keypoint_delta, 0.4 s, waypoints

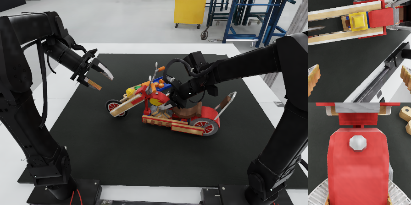R 34 430 496, -72 67 19, 24 -1 97, 42. L -189 327 494, 71 71 0, 67 -67 -31, 90. Camera 566, -1 66 76, 100 1 0

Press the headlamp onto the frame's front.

R499517500512503526491507445 L547507548501497485490509459
